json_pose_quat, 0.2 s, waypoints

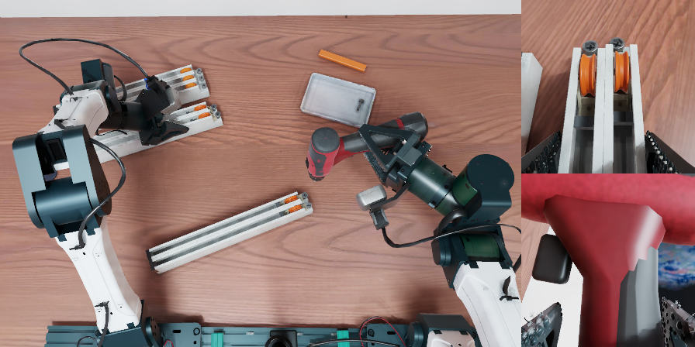R 309 -133 263, 67 74 -9, -7 18 98, 61. L 459 222 44, 24 -73 -64, -95 -32 1, 42. Camera 21 10 900, 34 4 -94, 1 -100 -4
{"right": {"position": [0.309, -0.133, 0.263], "rotation": [0.298, 0.203, 0.708, 0.607], "gripper": 0.061}, "left": {"position": [0.459, 0.222, 0.044], "rotation": [0.251, 0.735, -0.528, 0.344], "gripper": 0.042}}

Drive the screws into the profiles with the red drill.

{"right": {"position": [0.310, -0.133, 0.261], "rotation": [0.296, 0.206, 0.708, 0.607], "gripper": 0.020}, "left": {"position": [0.459, 0.225, 0.042], "rotation": [0.249, 0.734, -0.529, 0.346], "gripper": 0.054}}
